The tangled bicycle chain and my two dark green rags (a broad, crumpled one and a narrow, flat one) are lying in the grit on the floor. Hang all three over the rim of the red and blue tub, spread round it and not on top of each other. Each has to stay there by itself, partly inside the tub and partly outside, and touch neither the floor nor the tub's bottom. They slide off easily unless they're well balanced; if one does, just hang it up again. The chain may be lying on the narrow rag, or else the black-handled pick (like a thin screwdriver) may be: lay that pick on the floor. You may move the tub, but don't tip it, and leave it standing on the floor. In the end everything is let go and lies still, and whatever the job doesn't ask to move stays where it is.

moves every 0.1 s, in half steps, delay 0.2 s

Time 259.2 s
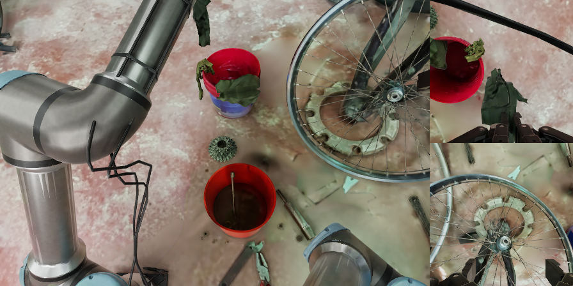C560 R603618344503588548400501505087 L482627448512595527433488573009

L547508487498492500490
L543508489498492500490
L545508489498494500490
L545508489498494498490
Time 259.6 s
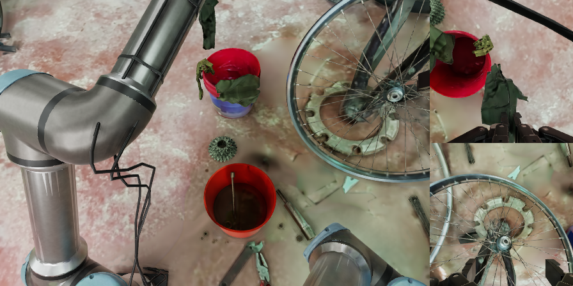C560 R603618344503588548400501505087 L488628446512595527430489571009

L545506489498494498490
L545506489498494498490
L543506489498494498490
L539506489498494500490
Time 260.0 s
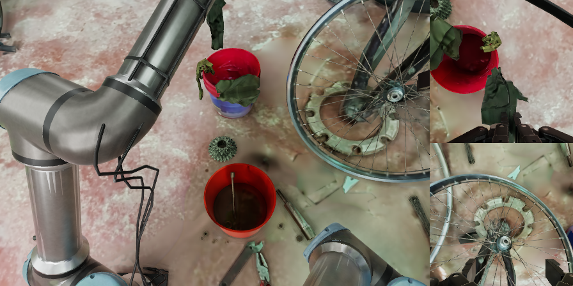C560 R603618344503588548400501505087 L493628445512596527428490569009

L536504492
L532504492500494500490
L530504492
L526504492
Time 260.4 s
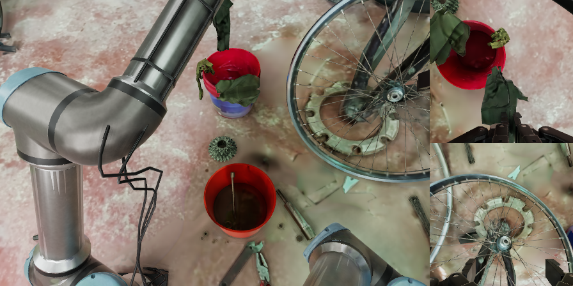C560 R603618344503588548400501505087 L498628444512596527427490567009

L524506494500496498490
L522504495
L520502495
L520502495
